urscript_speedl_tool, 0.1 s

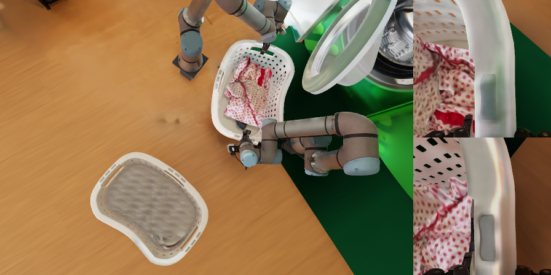R 367 1458 229, 13 86 49, -21 51 -83, 39. L 497 1460 763, -11 89 -43, 21 45 87, 39. Camera 1700, 10 98 15, 99 -10 0

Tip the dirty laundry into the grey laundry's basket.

speedl(in_tool([0.041, 0.170, -0.246, 0.01, -0.13, -0.18]), a=5) # right
rq_move(255) # right
speedl(in_tool([0.078, -0.302, 0.012, 0.00, -0.10, -0.19]), a=5) # left
rq_move(254) # left
